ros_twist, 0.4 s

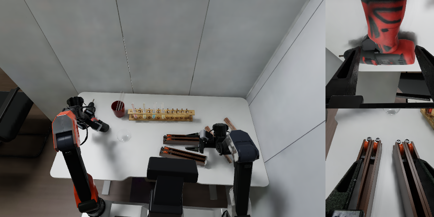R 329 -109 113, 4 97 -24, 100 -4 1, 64. L 425 465 83, 37 4 -93, -85 43 -31, 68. Camera -92 4 1042, 56 3 -83, 8 -100 1

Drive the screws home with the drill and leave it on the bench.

right_twist: {linear: {x: 0.000, y: 0.000, z: 0.000}, angular: {x: 0.00, y: 0.00, z: 0.00}}
right_gripper: {position: 0.065}
left_twist: {linear: {x: 0.008, y: -0.004, z: -0.019}, angular: {x: 0.00, y: 0.00, z: 0.02}}
left_gripper: {position: 0.072}
